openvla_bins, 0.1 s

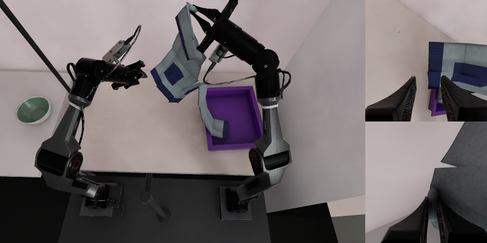R 33 -282 526, -77 -62 13, -57 77 29, 12. L -160 -161 765, 40 -8 91, 78 -50 -39, 39. Camera 936, 2 -46 -89

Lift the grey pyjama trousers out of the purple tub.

128 128 128 128 128 128 0 129 128 130 128 128 128 103
